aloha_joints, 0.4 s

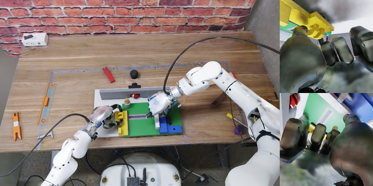R joints 6 -49 -70 -85 -51 68 1, 432 -78 109, -24 3 -97, -1 -100 -3, 25, tips 42 -143 239, 43 -177 239, 32 -140 150, 53 -143 142, 67 -149 120. L joints 76 40 14 -116 31 3 -6, 457 94 64, 15 -70 -70, 99 8 14, 40, tips -9 141 240, -8 192 237, 4 149 142, 22 154 132, 41 162 118. Camera 0 22 1123, 48 -2 -88, -5 -100 0
[1.329, 0.697, 0.239, -2.033, 0.536, 0.050, -0.113, 0.41, -0.009, 0.141, 0.240, -0.008, 0.192, 0.237, 0.004, 0.149, 0.142, 0.022, 0.154, 0.132, 0.041, 0.162, 0.118, 0.101, -0.862, -1.228, -1.485, -0.889, 1.193, 0.023, 0.26, 0.042, -0.143, 0.239, 0.043, -0.177, 0.239, 0.032, -0.140, 0.150, 0.053, -0.143, 0.142, 0.067, -0.149, 0.120]

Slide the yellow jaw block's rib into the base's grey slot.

[1.331, 0.697, 0.235, -2.037, 0.536, 0.060, -0.114, 0.45, -0.009, 0.142, 0.239, -0.008, 0.191, 0.237, 0.004, 0.149, 0.142, 0.022, 0.153, 0.132, 0.041, 0.162, 0.118, 0.101, -0.862, -1.228, -1.485, -0.889, 1.193, 0.023, 0.28, 0.042, -0.143, 0.239, 0.043, -0.176, 0.239, 0.032, -0.140, 0.150, 0.053, -0.143, 0.142, 0.067, -0.149, 0.120]
